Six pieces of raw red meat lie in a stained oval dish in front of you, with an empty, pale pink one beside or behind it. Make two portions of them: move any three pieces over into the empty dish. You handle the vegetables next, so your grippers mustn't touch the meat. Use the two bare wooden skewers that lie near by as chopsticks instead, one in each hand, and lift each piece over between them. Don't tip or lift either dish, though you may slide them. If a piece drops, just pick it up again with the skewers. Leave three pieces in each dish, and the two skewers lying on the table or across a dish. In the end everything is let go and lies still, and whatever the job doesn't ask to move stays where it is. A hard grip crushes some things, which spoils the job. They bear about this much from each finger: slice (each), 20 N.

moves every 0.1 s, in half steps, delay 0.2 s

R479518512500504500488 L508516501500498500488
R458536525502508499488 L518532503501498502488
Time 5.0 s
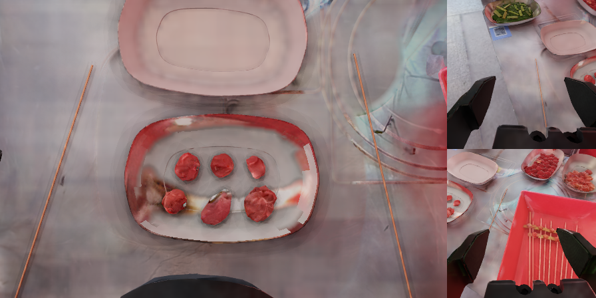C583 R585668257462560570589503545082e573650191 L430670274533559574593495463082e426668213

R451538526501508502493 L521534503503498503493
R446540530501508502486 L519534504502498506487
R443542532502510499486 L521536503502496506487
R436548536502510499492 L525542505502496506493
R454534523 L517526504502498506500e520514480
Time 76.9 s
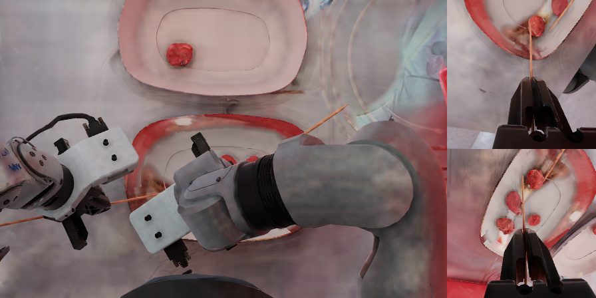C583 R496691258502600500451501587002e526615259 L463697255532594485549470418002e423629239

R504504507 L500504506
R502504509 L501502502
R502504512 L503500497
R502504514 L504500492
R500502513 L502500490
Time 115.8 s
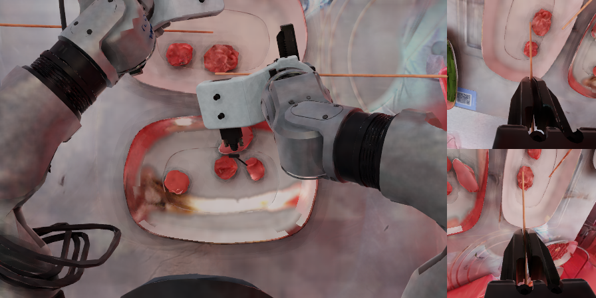C583 R513682291494592539481461590002e543611256 L479683303512599508524505403002e454627263

R520506428 L512504422514498486499
R520528436502498496499 L514516430514500488499
R515536446 L512520443512500490499
R515536453499498496499 L511514457512500490499
R511526467 L508506475509498492499
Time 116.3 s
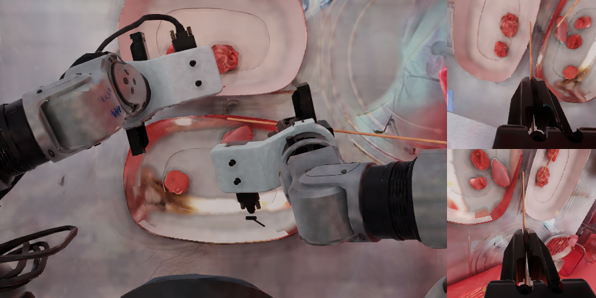C583 R517681277494591542478458588002e548607252 L481685285522596516526510404002e439629257

R509526474 L509506482508500494499
R512526480 L505510488508498494499
R512528480 L501514489508498494499
R510524481497502497499 L504510492506498495499
R509522482 L505506496507500496499e493498495
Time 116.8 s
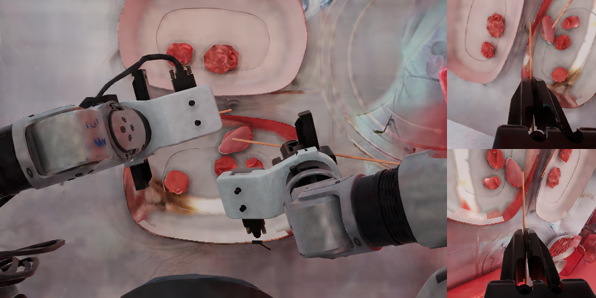C583 R518685272494590543476457587002e547610254 L482688278526595520527512405002e435632255

R509522482 L503506497506498498499
R510520484 L500508494
R509520482 L502508496505498496499
R509520482 L499508496
R509518482 L500506500
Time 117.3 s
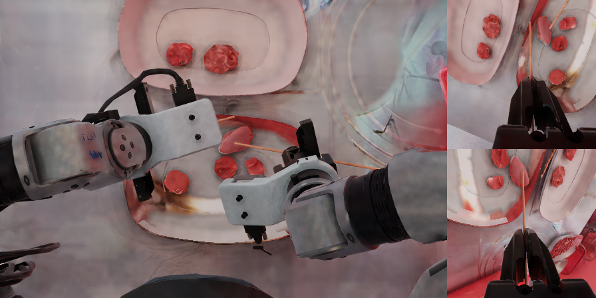C583 R519687271495589545477455586002e546612256 L483690276528593522528514405002e434633254

R507514486 L500502503
R507512489 L500500506
R507512489 L498500504
R507512489 L498500507
R508510488 L498500507
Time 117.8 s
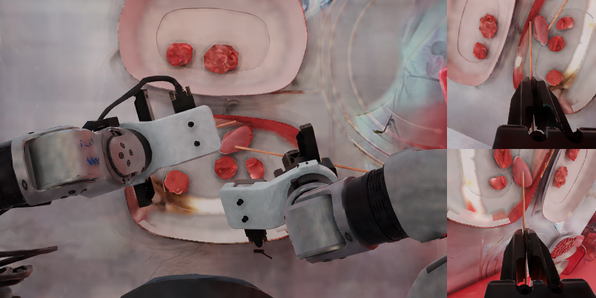C583 R519688270495589545477455586002e545613256 L483691275529593522528514405002e433634253

R506508492 L498500504
R503504495 L498500504
R503502497
hold
hold
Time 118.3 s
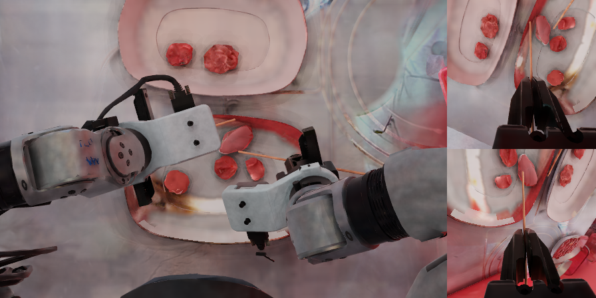C583 R520689269496590543477457587002e546614257 L483691275529593523529515405002e433634253

hold
hold
R506504498504496499499 L498504491503498500499
R510508497510494499499 L496510483507494502499
R509510498514492498499 L499514477508494501499
R503512500514492498499 L502514477507494499499
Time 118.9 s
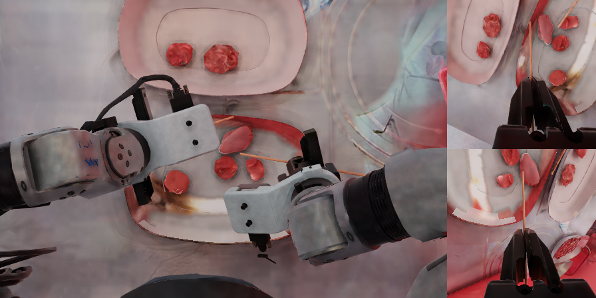C583 R521690268496590543476457587002e546614257 L482691276528592526530517406002e432635253

R500514500507494499499 L502516487
R501516502 L502518490
R501516504 L502518496
R498516507 L503516497
R498514507 L504514499
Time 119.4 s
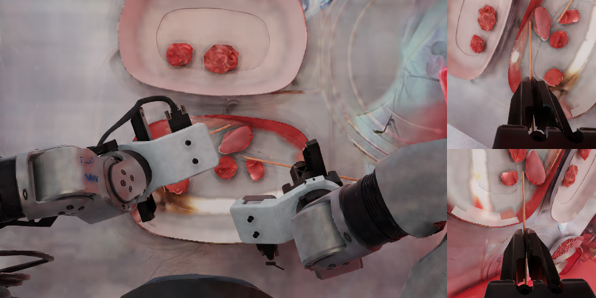C583 R521693267495588548472453584002e545619259 L482695272527591530534520408002e431637252

R498512507 L504514499
R498506507 L504508499
R498502507
R498500507 L503502497
R498500510 L503506495
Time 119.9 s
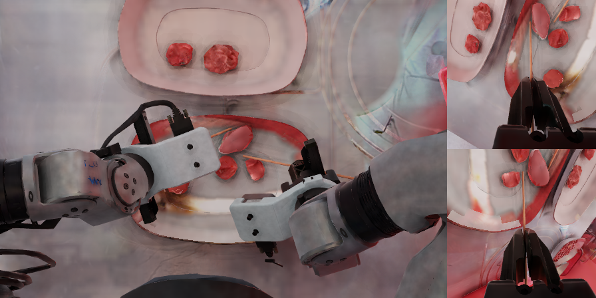C583 R521696268494587548472452583002e545621259 L482698272528591530533520408002e432639252

R498500513 L504506492
R498498513 L502504490
R496496511 L505500490
R496496508 L507500489
R495490507 L506494492
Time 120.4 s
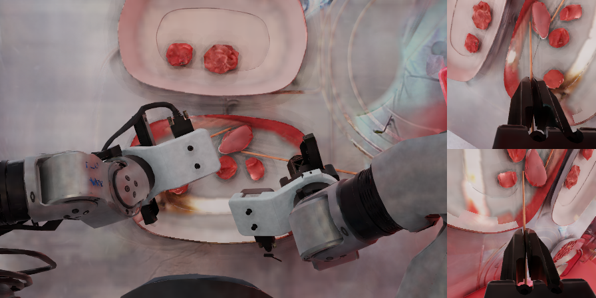C583 R521696269494587548472452583002e545621259 L482698272527591531533522408002e432639252

R494486505 L505488493
R495470504 L503472495
R495458507 L502462496
R495466504 L500472494
R494482502 L500488494
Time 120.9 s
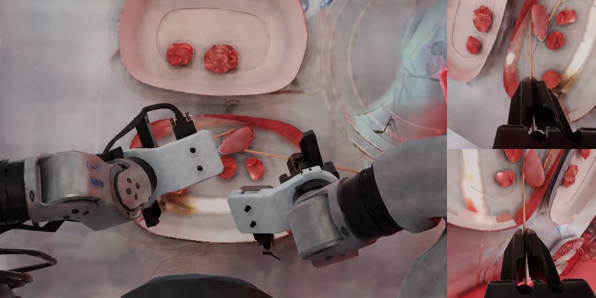C583 R521694270495588548473453584002e545619259 L483696271527591531533521408002e432638252

R495492504 L500496494
R495492507 L500496497
R495492507 L500496497
R495492507
R495494507
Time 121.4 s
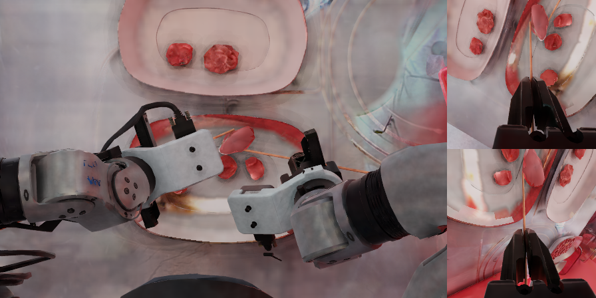C583 R521691270495588547473453584002e546616258 L483693271527591531533521408002e432636252

R495496504
R497496503
hold
hold
hold
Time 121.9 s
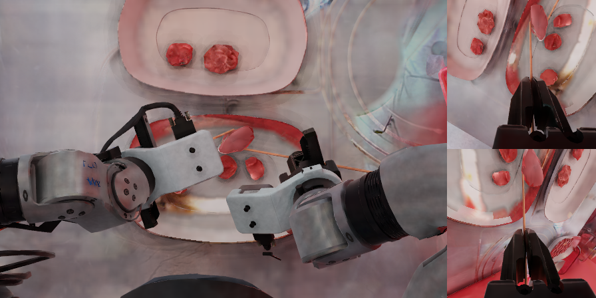C583 R520691270495588548472453584002e545616257 L483693271527591531533521408002e432636252

hold
R500492503500502500499 L500494503
R501484504501504502499 L500488506500504497499
R503478513 L501480517
R504476523503504500499 L502478527499504496499
R503476537 L506478545
R505480543502502496499 L506480557
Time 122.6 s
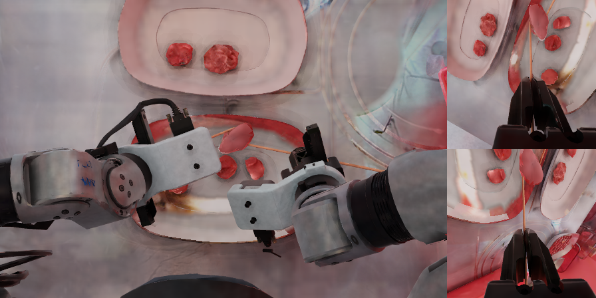C583 R521688271495587549474451583002e546613256 L483690272529591529531520407002e432635252

R508486550502502493499 L507482564
R507490552504502492499 L509486566
R510496555506502492499 L509490566504496505499
R510498555508502491499 L507494567505494506499
R508500553508502491499 L506496566505496506499
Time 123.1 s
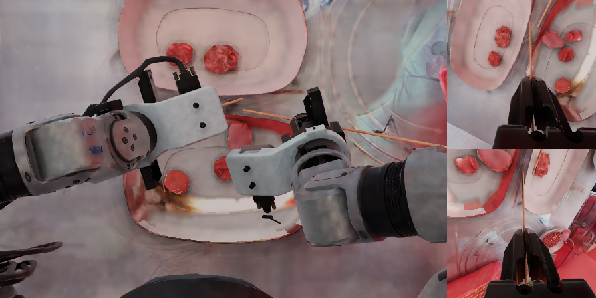C583 R521684281497586552474450582002e548611254 L486687282531591528530518406002e435633255

R508502550508504491499 L504496567508496506499
R508504550511504491499 L506496569509496508499
R510510549511506491499 L510496568511496509499
R509522545509504489499 L509506563511494509499
R510530543508504488499 L508514559510492512499
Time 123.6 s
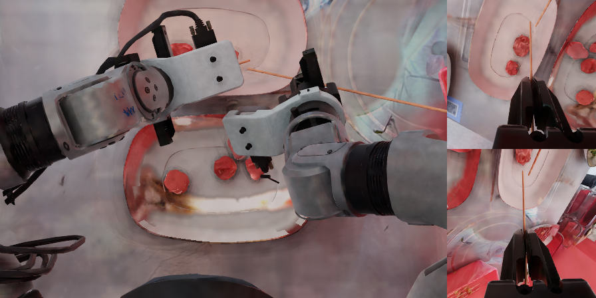C583 R521683293503581559471444578002e544612256 L488687294526592530530522407002e443633260

R511540538507502486499 L507526549509490514499
R511546535507500486499 L507534539504486515499
R509544524504498489499 L503532529505486512499
R511538517504498492499 L497530521502486512499
R509526508 L493516516504490507499
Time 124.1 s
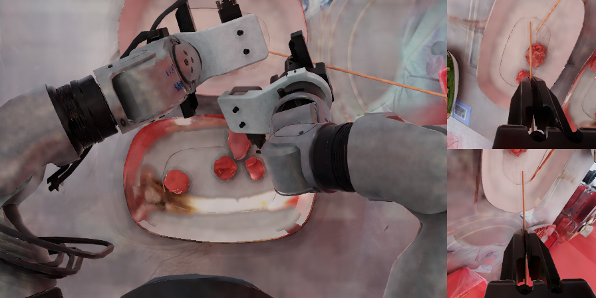C583 R521690300508577563466443574002e539619260 L492692302517593533532526409002e453635263

R510518502 L493506514504494505499
R509510495 L490496516
R511512488 L491492521
R513504484 L491484521
R513496484 L495474522
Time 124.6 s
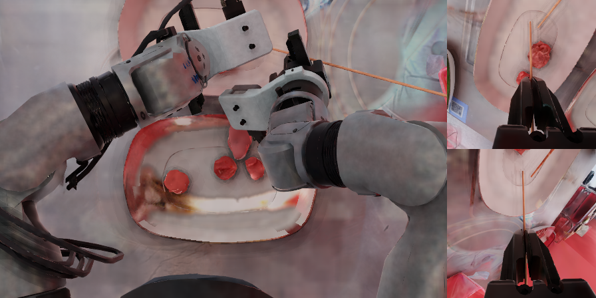C583 R522693302509575565463441572002e537622261 L492696303512594533535527410002e456637264

R510482487 L496462517
R504466492 L494452518
R505458493 L493446514
R505458490 L495446512
R504474492 L493464511
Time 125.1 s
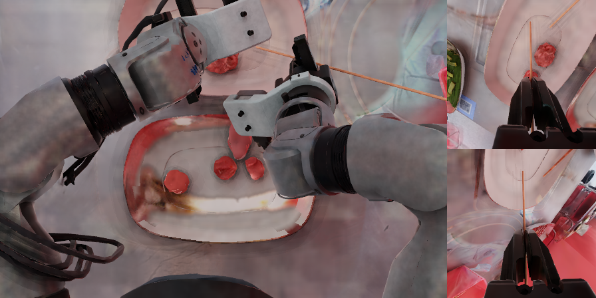C583 R523689300509575565463442573002e539619260 L492689305513593534535528410002e457633264

R503492495 L492482509
R503502497 L492494509
L493492511
L495492510
L495492510
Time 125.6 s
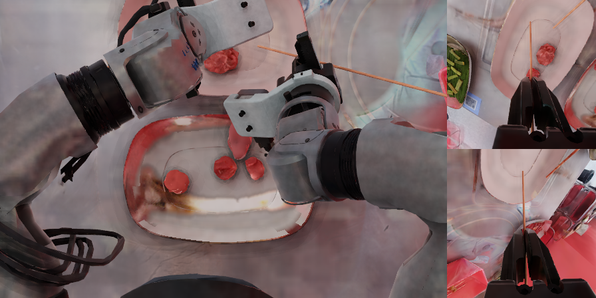C583 R523685299509576564463442573002e540615259 L491684306512594533535527410002e457629264

L495494510
L496496508
L498498504
hold
hold
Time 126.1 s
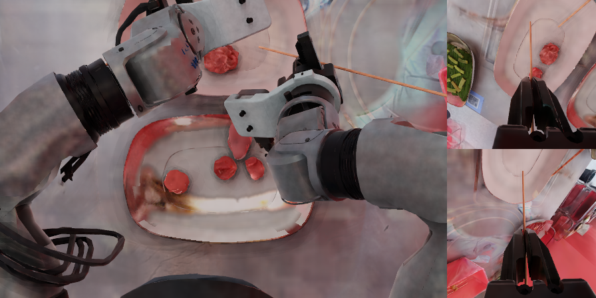C583 R523685299510576564464443574002e540615258 L491684307511593535536529411002e457629264

hold
hold
R502496487490502503499 L491502476493504498499
R505494475481502508499 L483504455488506495499
R505496459473502515499 L478510430481510493499
R506502451469502516499 L479516416477512491499
